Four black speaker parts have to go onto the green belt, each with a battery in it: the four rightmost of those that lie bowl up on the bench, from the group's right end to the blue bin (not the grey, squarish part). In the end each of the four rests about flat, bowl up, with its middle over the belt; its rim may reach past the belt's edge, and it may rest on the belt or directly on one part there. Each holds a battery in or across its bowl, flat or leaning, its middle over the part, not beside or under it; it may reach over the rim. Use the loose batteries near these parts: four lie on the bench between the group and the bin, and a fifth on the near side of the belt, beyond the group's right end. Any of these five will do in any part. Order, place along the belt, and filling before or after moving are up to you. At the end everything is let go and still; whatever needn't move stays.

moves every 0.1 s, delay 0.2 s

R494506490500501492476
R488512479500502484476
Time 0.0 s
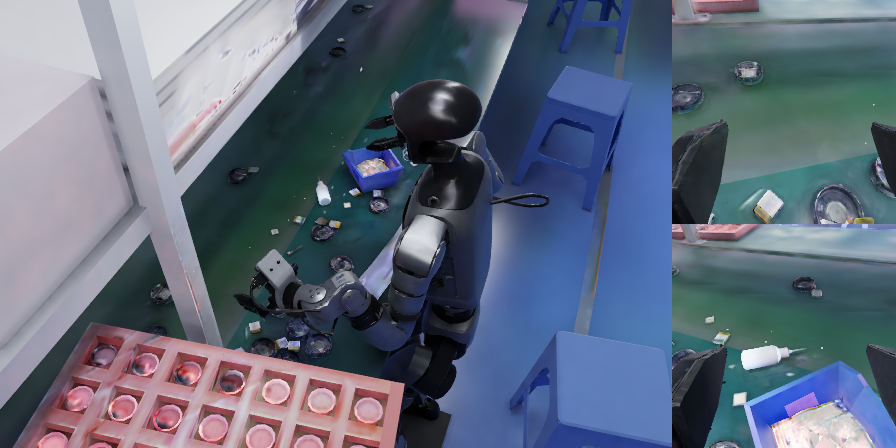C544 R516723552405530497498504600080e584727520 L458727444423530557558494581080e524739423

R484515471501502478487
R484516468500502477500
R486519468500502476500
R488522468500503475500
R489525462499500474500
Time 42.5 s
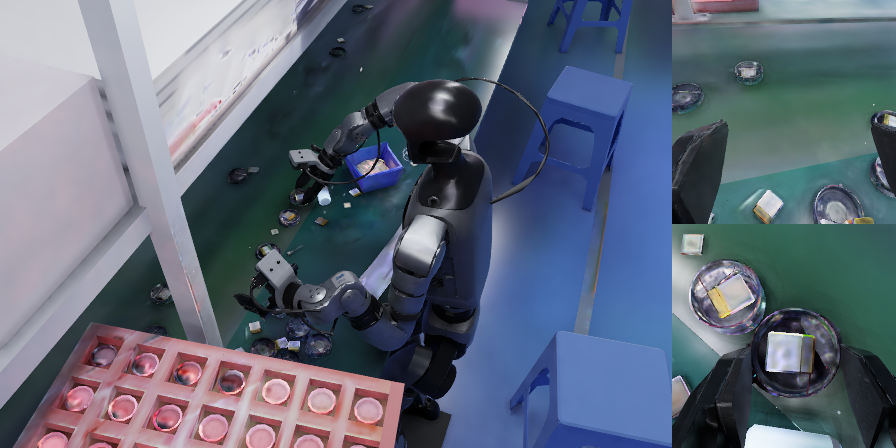C544 R475756535444580479465501594048e539691542 L458727444423530557558494581080e524739423

R496496506
R496496505
R497496505
R497496505
R497497504
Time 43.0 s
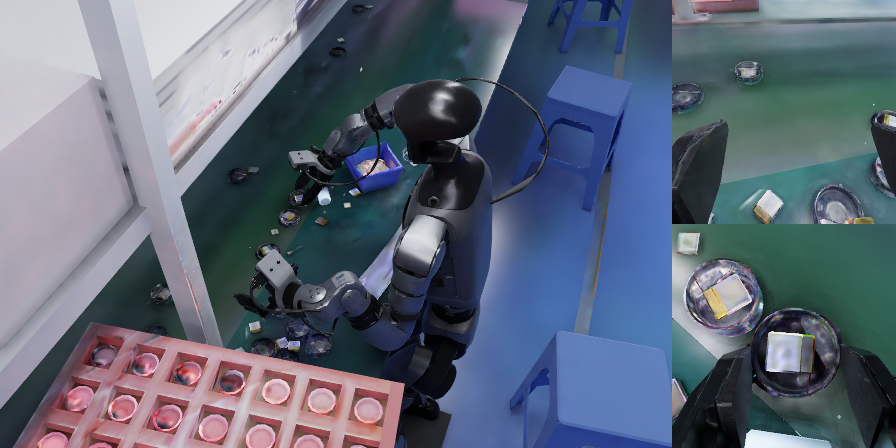C544 R475757535443579479465500594048e539691542 L458727444423530557558494581080e524739423

R498497503
R498498502
hold
hold
hold
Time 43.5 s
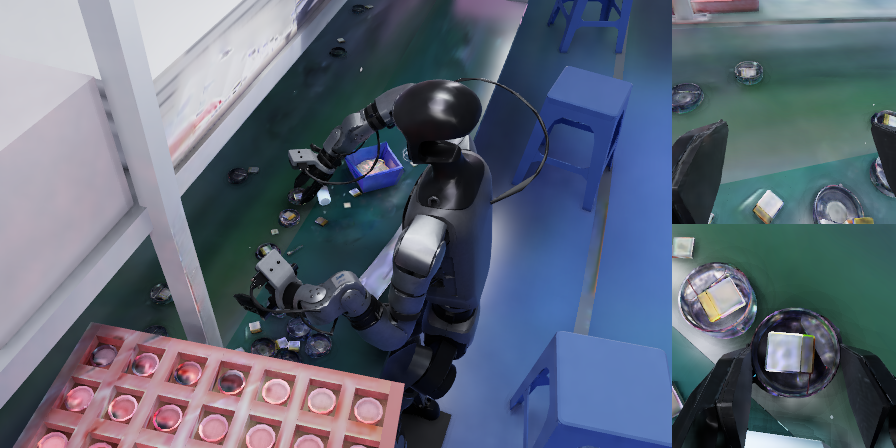C544 R474756536442579479466500594048e539691542 L458727444423530557558494581080e524739423

hold
R500505500
R500511500
R500513500
R501512500
R501507501501500500515
R502504500500499499515
R502492500500499499513
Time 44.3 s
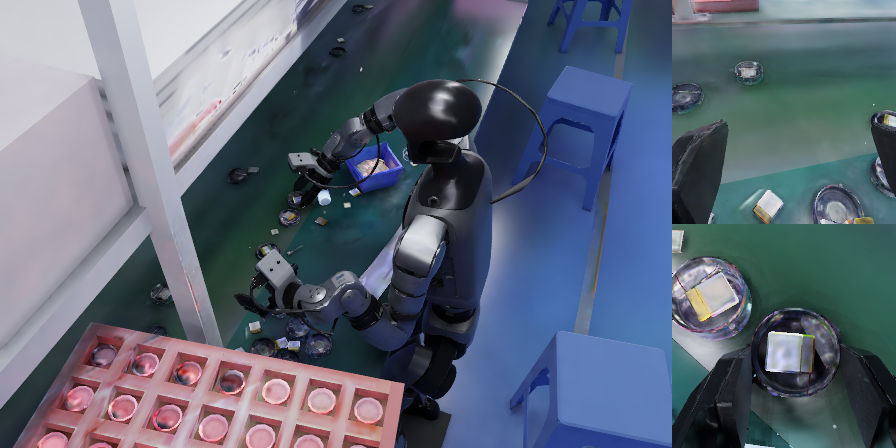C544 R474759536441578480466500594048e538694541 L458727444423530557558494581080e524739423

R502481500
R507480493500508499500
R512486487500516498500
R516491480498520498477
R515491479498521498477
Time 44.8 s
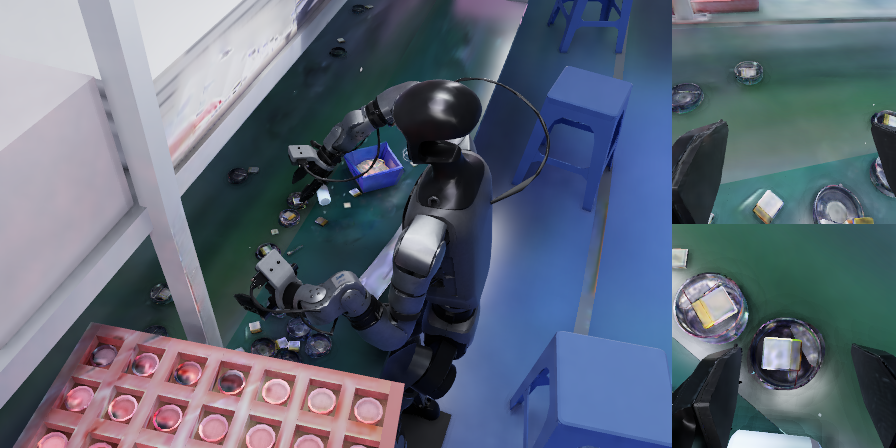C544 R474753537440578484472497596062e540690542 L458727444423530557558494581080e524739423

R514494480498521499487e510507504
R515498481498521499500e508513503
R515499482499521499500
R511496482499522501500
R513500481499522500500
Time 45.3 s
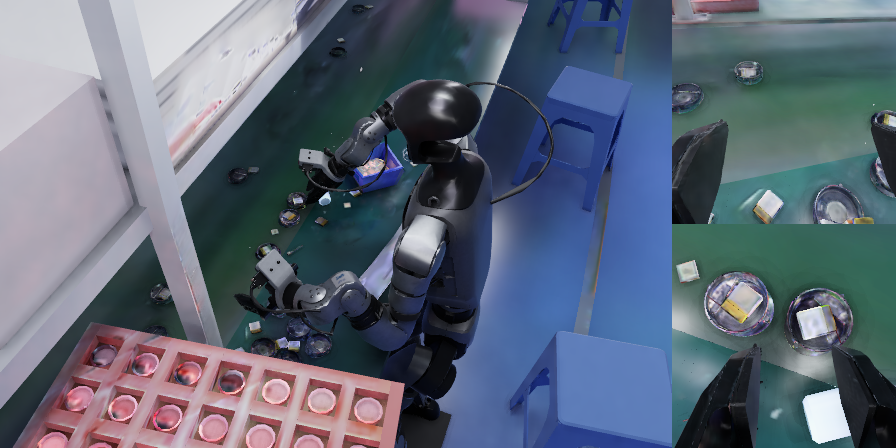C544 R481751530439579505505498600040e545691544 L458727444423530557558494581080e524739423

R513499483499522500500
R507492486500520503500
R507493489500517503500
R508497490500514501500
R507499493500508500500
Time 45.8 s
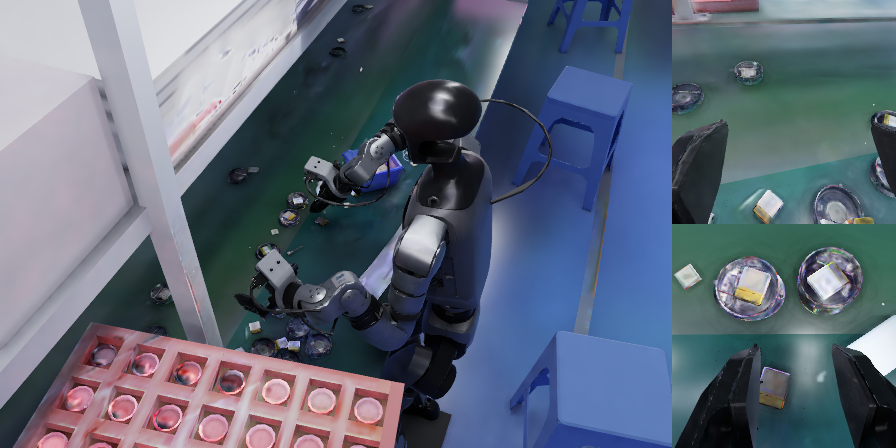C544 R486752523444579524537499593040e545704542 L458727444423530557558494581080e524739423

R506500493500506500500
R507501493500507500500e500517492
R507501490500508500500e499520490
R507500491501508501500
R505498493501507502500
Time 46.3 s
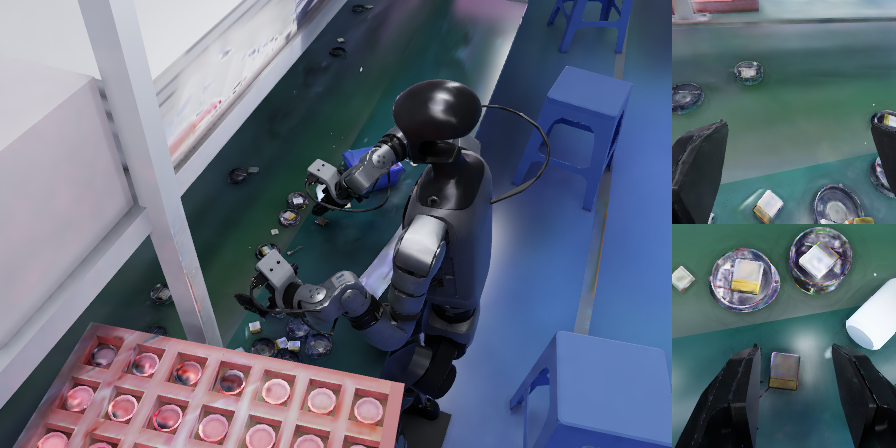C544 R489752520449580532552498586040e544710539 L458727444423530557558494581080e524739423

R504499495500504501500
R503500496
R503500496
R502500495
R502500495
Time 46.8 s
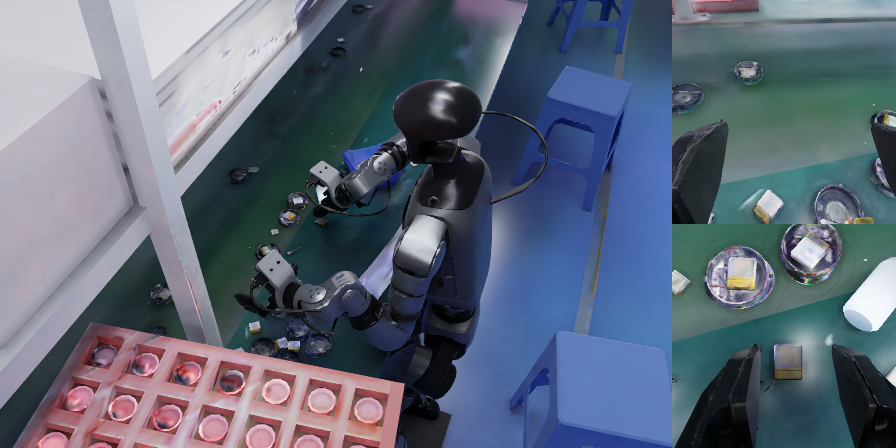C544 R490752519451579538559498580040e543714536 L458727444423530557558494581080e524739423

R502500497
R501501497
hold
hold
hold
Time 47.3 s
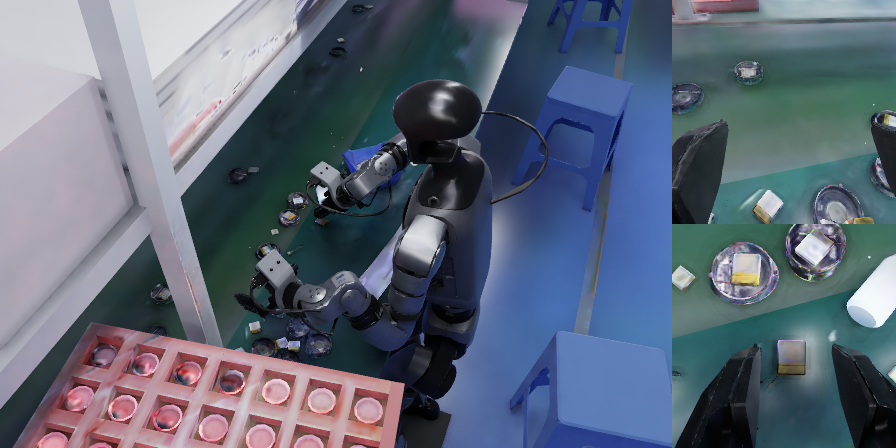C544 R491751518451579537558499581040e543714536 L458727444423530557558494581080e524739423

hold
R501508500
R501516500
R500521500500502500500
R498522500
R498517501
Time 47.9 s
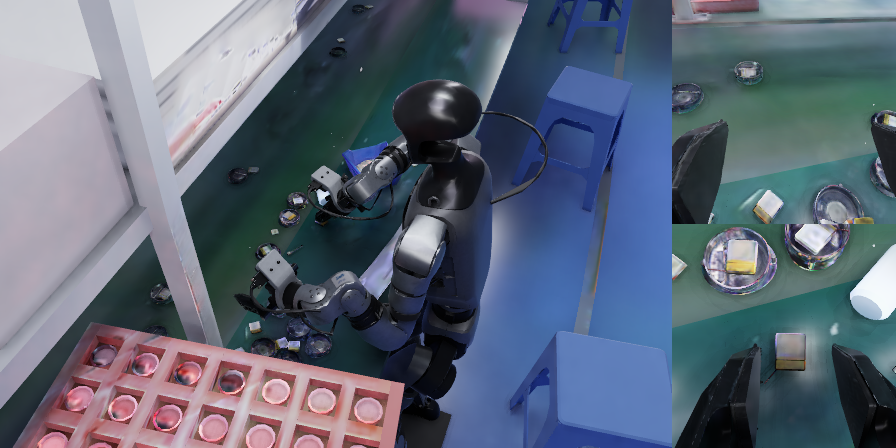C544 R491755518452579537558498581040e543716535 L458727444423530557558494581080e524739423

R499512502
R499506501500500501461
R499502500500500501461
R501502500500501500476e503505497
R501502500500501499481e503506497
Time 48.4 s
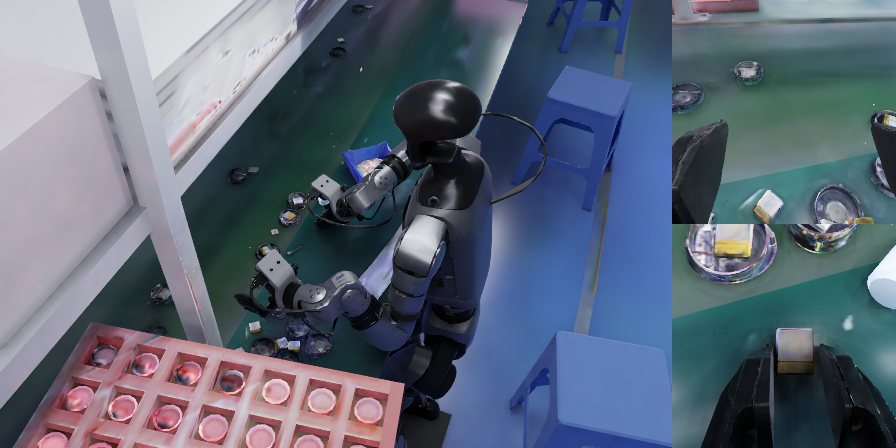C544 R491760518451579538559498580022e544719533 L458727444423530557558494581080e524739423

R500486496500499499481
R498469492500496499481
R492470478499490500490
R488481467499486500490
R490494471499488499490
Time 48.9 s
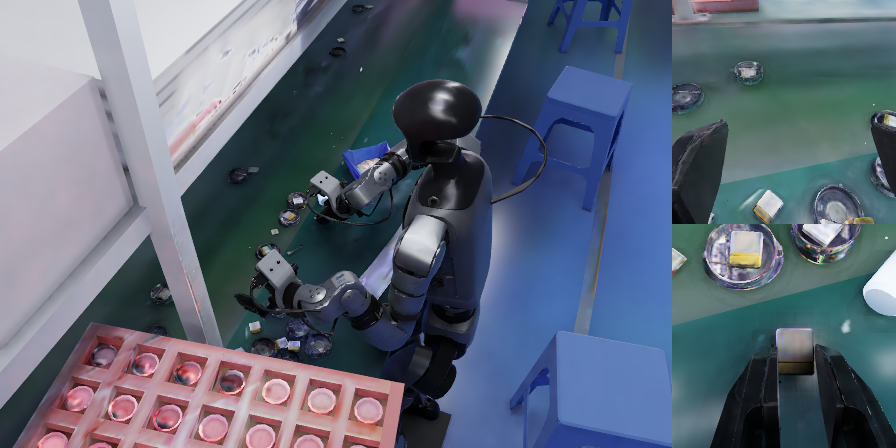C544 R490755516450579537557498582020e543718533 L458727444423530557558494581080e524739423

R490498471500488499490
R488500468500486499490
R489500471500488500490
R489500472501487500490e488504485
R487500467500486500490
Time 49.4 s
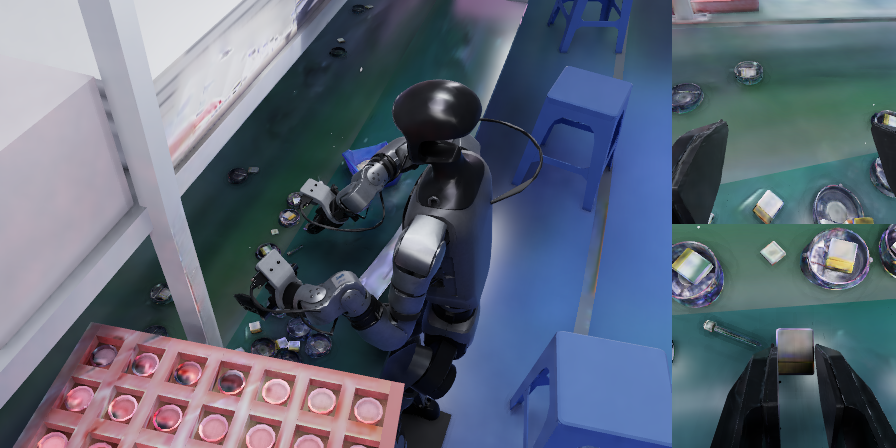C544 R484752502444579525540499592020e535717529 L458727444423530557558494581080e524739423

R486497471500488501490
R486497475501489501490
R488499473500488500490
R489499471500487500490
R493500482500492500490e496505488
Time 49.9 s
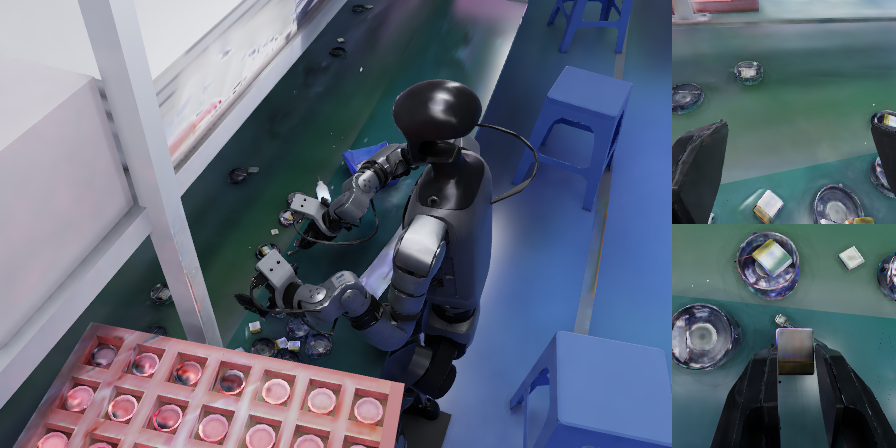C544 R479752490440579515522498598020e529718523 L458727444423530557558494581080e524739423

R494500485500494500490e499507488
R493498486499494500490
R491496488500494501490
R493497488499495501490
R495497488499496501490
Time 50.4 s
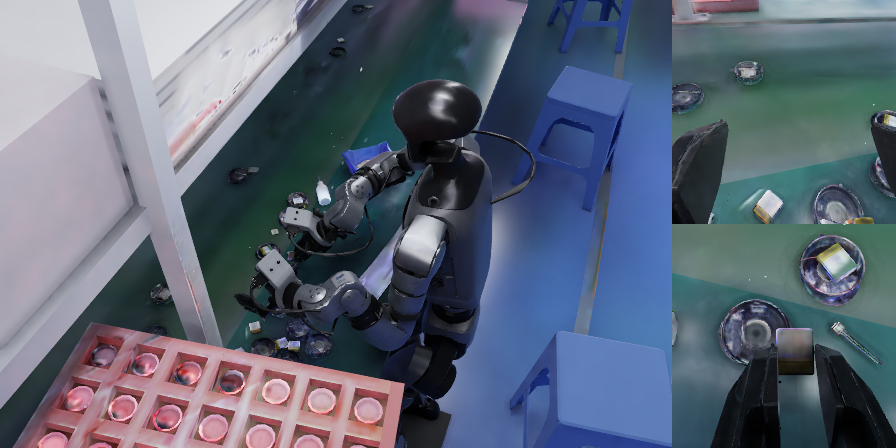C544 R476753482440579507509497600020e526719517 L458727444423530557558494581080e524739423

R495497489499496501490e499504490
R495497490500496501490e500505490
R495497491499496501490
R495497494
R497497494
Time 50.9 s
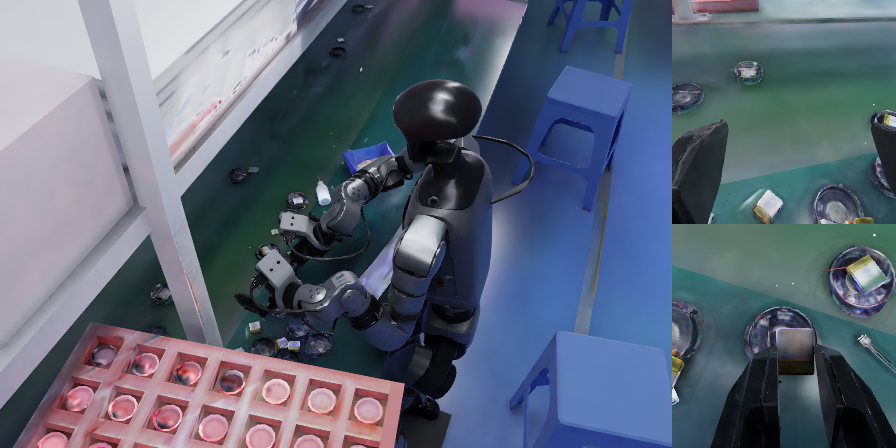C544 R474753478439579503502498600020e525719514 L458727444423530557558494581080e524739423

R497496495
R497496497
R498496497
R498496497
R498496497
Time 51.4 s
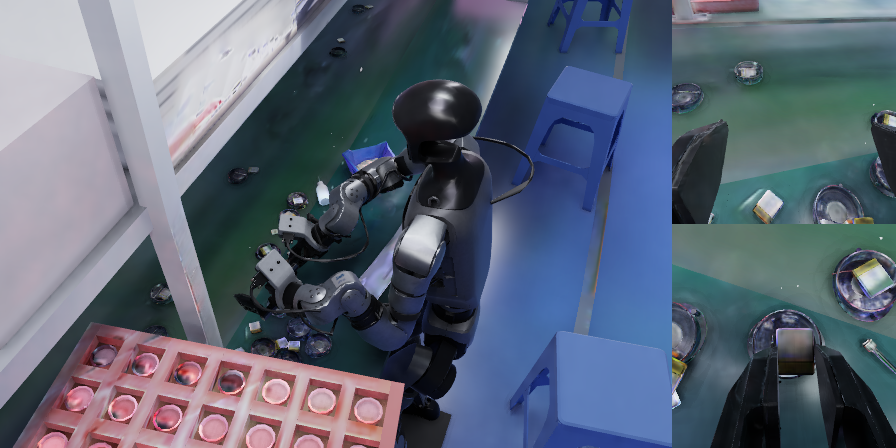C544 R473753477439579503501498600020e525719514 L458727444423530557558494581080e524739423

R499497497
R499498498
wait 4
R497510499
R495520498
R496521499
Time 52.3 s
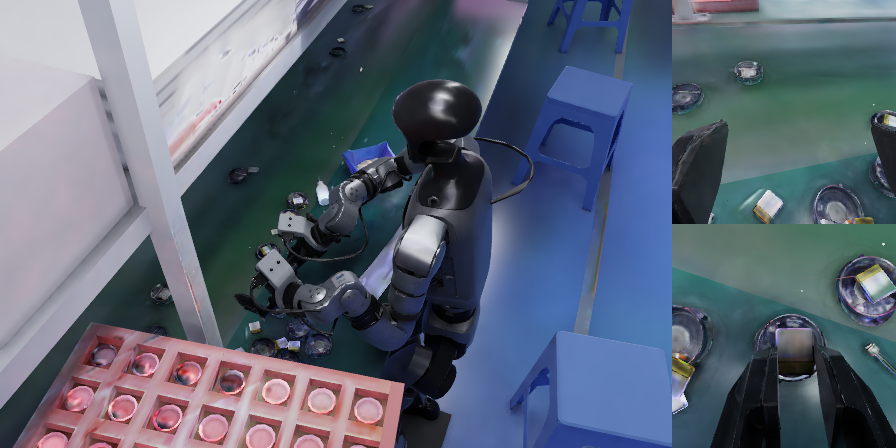C544 R472752476438579501501499600020e525719513 L458727444423530557558494581080e524739423

R499517501
R501509502501500499514
R502506501500500499505
R502497501e503504498
R502491501e502503498
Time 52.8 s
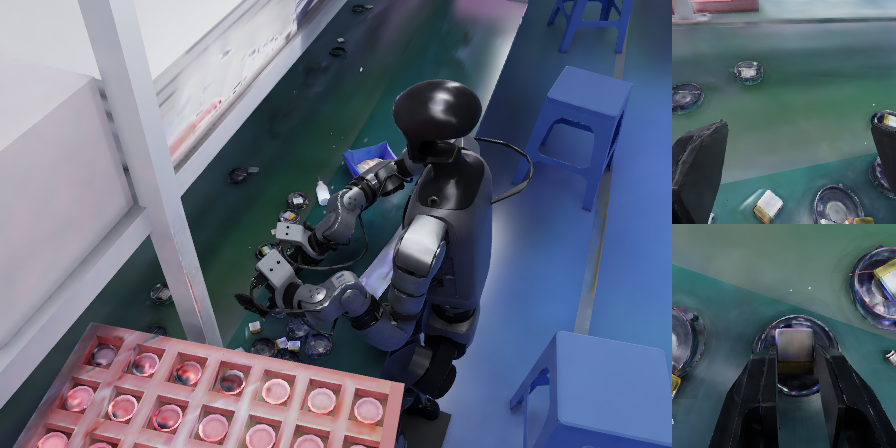C544 R471757476438578501500498600021e525720512 L458727444423530557558494581080e524739423

R501490501500500499505
R500493500500500500505
R501498500500500499540
R501500499500500499540
R501508499500500499526
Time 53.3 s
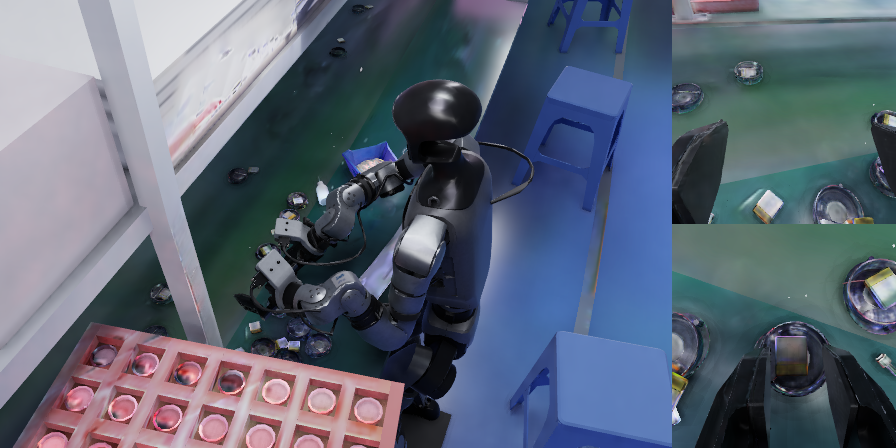C544 R471755476438578502500498600035e525721511 L458727444423530557558494581080e524739423

R501517499500500499507
R502519500
R502516501
R502510501500500500460
R502506500500500500460
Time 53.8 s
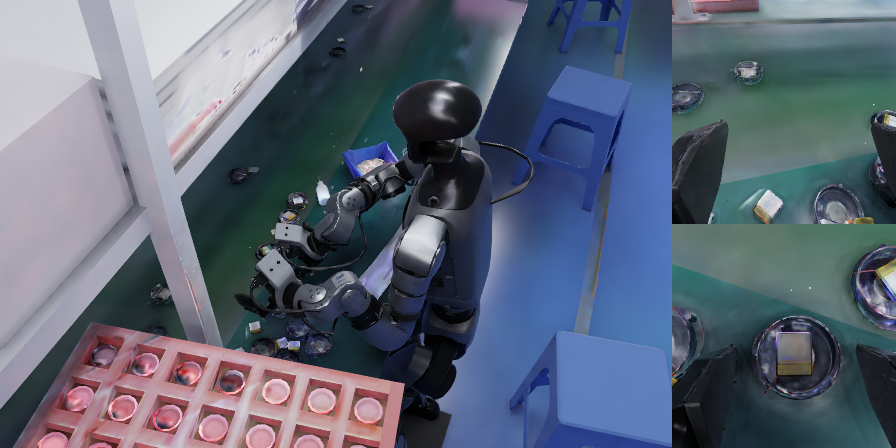C544 R471758476438579501500498600068e526721511 L458727444423530557558494581080e524739423

R502504500500500499460
R502504501500500499460
R496493500500500499460e498499496
R491482499500500499460e492493494
R478484499
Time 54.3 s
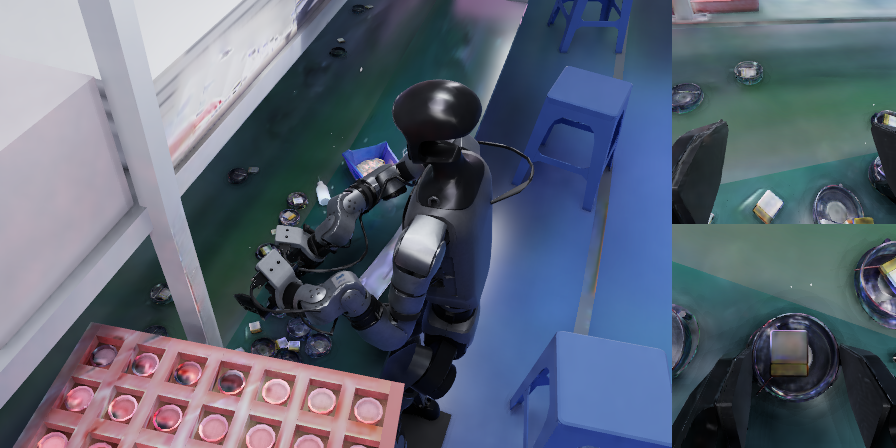C544 R470759476438578501500499600048e526721510 L458727444423530557558494581080e524739423

R473492498
R474502497
R484504501
R486503503
R486502501
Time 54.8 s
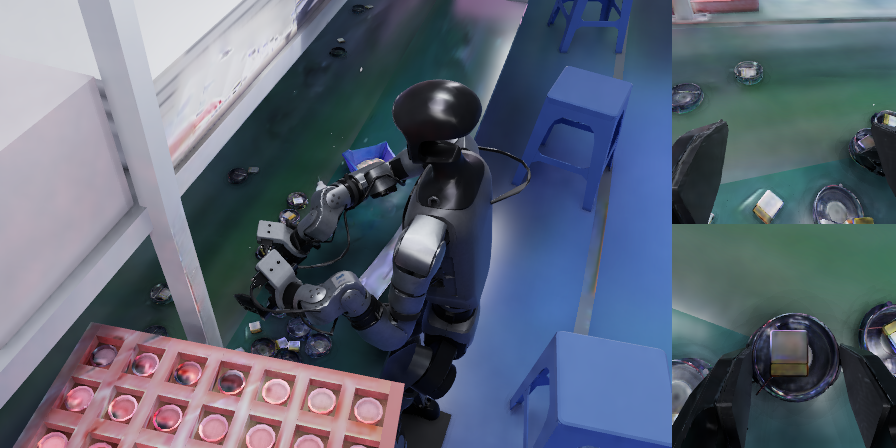C544 R461755474438579500499499600048e520716506 L458727444423530557558494581080e524739423

R485500500
R487500501
R489501502
R490500502
R490500501
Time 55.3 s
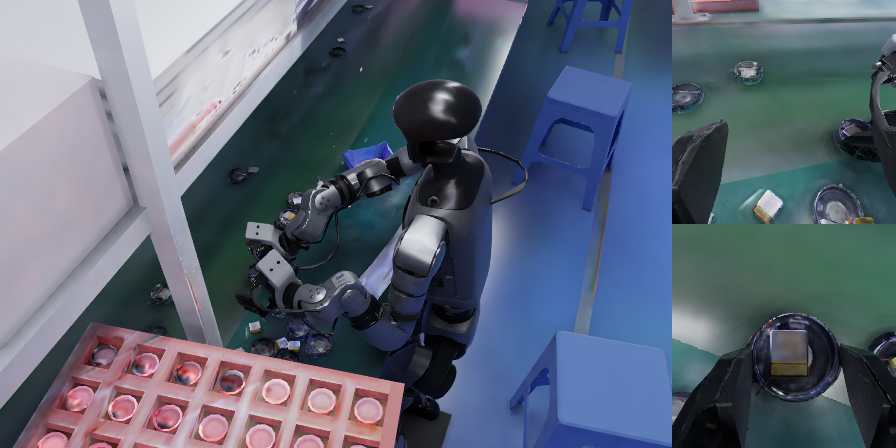C544 R456756474439579500499499600048e518712502 L458727444423530557558494581080e524739423

R490499501
R492500502
R495500502
R497499502
R498498502
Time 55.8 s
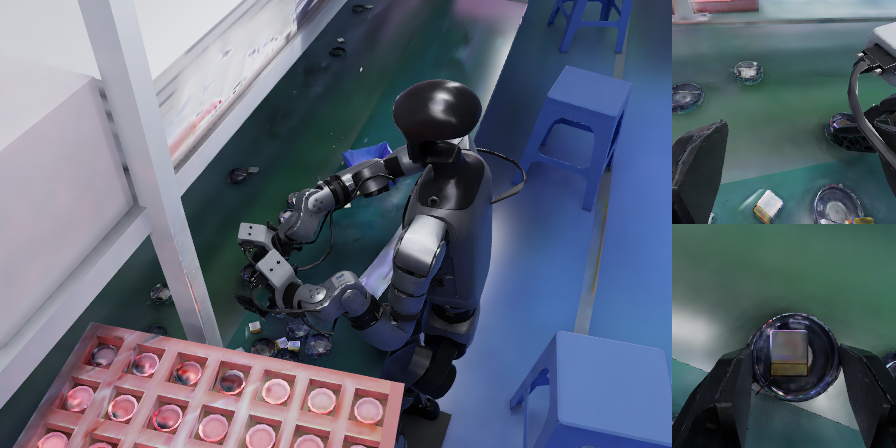C544 R453756473439579500500499600048e516709499 L458727444423530557558494581080e524739423

R498498501
R498498500
R498498500
hold
hold
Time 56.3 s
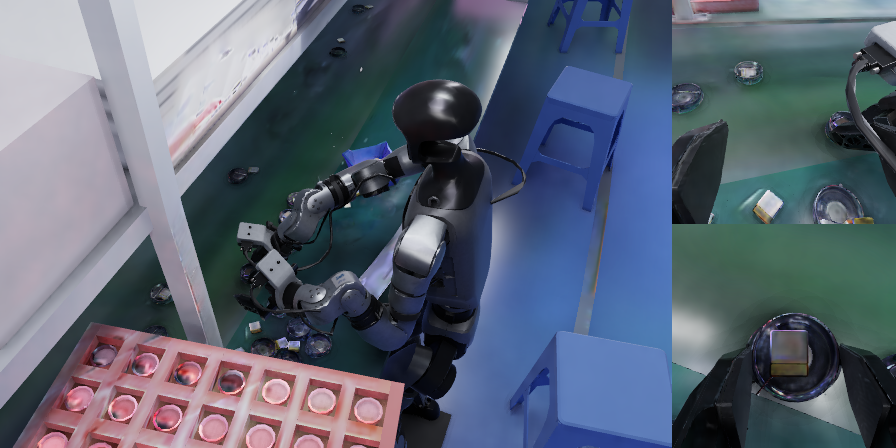C544 R452756474439579501500499600048e516709499 L458727444423530557558494581080e524739423

hold
R500506500
R500512500
R500514501
R501514502
R501509502500501499514
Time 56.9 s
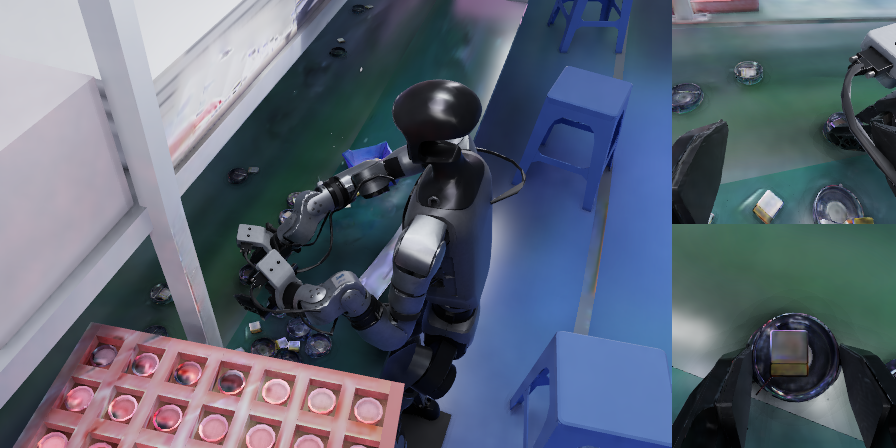C544 R452757473438579501499499600048e516709498 L458727444423530557558494581080e524739423

R501505503500501499513
R502493502500501499511
R502481500
R510471502
R517465505
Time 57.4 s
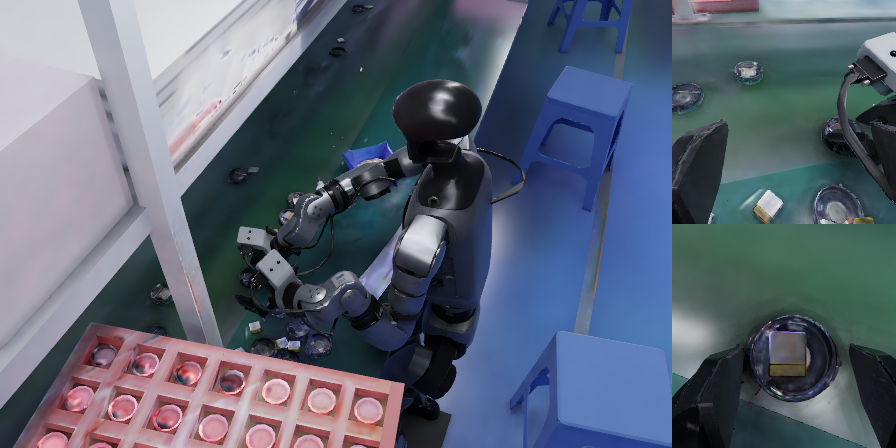C544 R452758474438579502500498600060e516710498 L458727444423530557558494581080e524739423

R522473504498498499520
R522484501498497499520
R518491501499498499511
R514493502
R511495503e507512503
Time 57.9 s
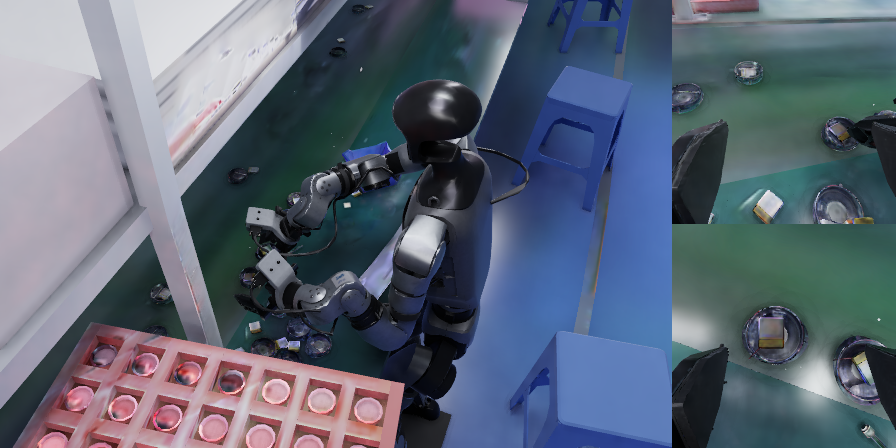C544 R458747477438578502500498600079e518711506 L458727444423530557558494581080e524739423

R510496503e507512501
R508496504
R507495504
R508496504
R507498504
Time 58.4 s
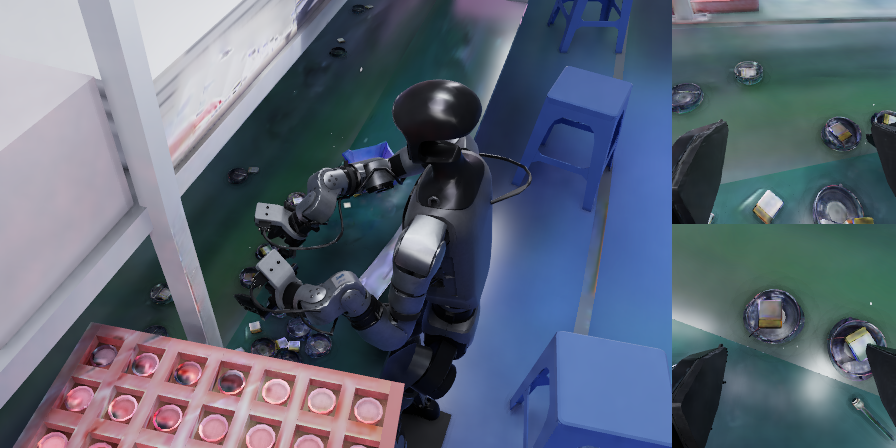C544 R462745477438579501499498600079e520715508 L458727444423530557558494581080e524739423

R505500501
R503501501
R502501501
R502502501
R502502501
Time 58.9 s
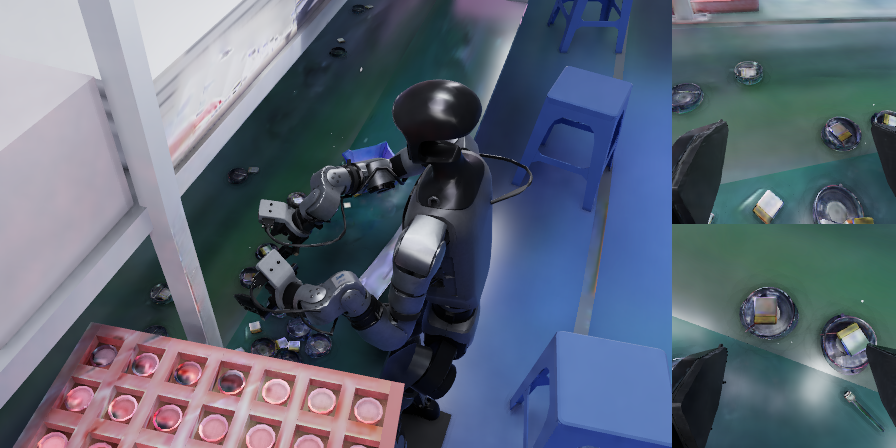C544 R463744478438578502500497600079e521716508 L458727444423530557558494581080e524739423

R502501500
hold
hold
hold
hold
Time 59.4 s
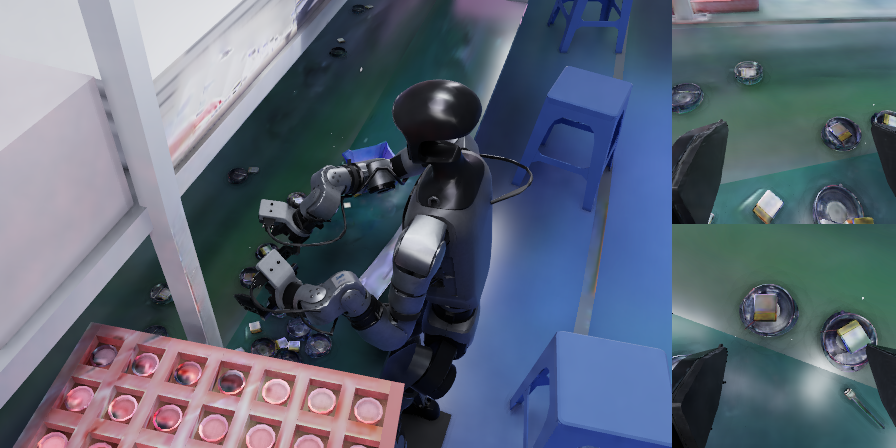C544 R464744478439579501500498600079e521716509 L458727444423530557558494581080e524739423

hold
hold
hold
hold
hold
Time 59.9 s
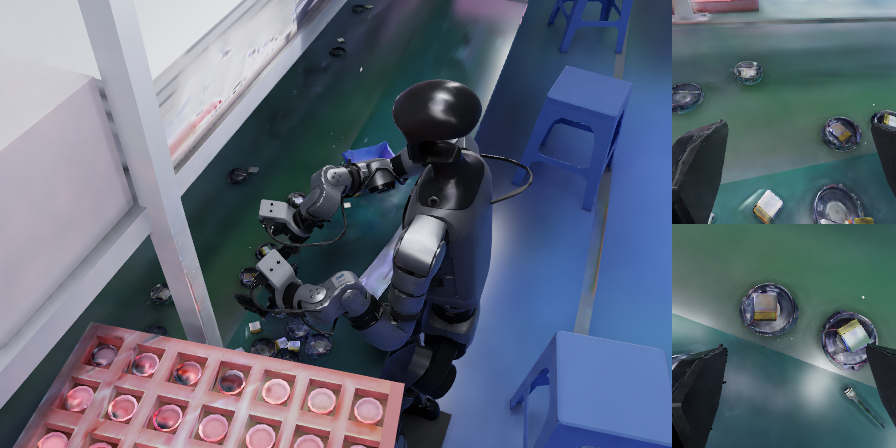C544 R464744478439579501500498600079e521716509 L458727444423530557558494581080e524739423

hold
hold
hold
hold
hold
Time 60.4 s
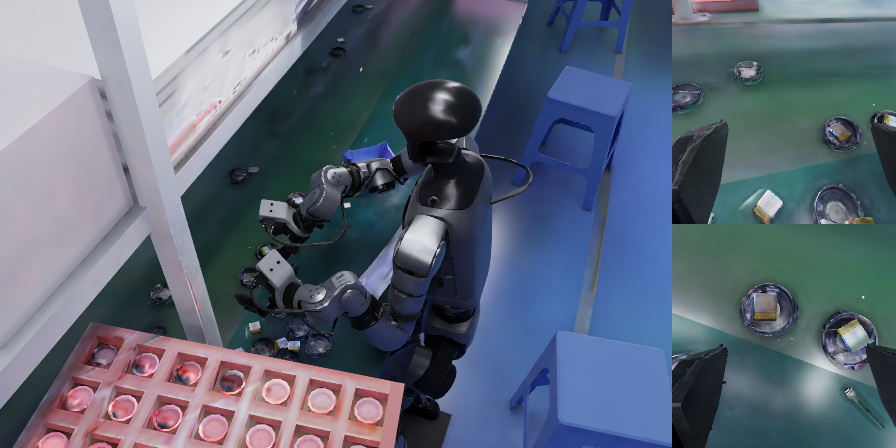C544 R464744478439579501500498600079e521716509 L458727444423530557558494581080e524739423

done
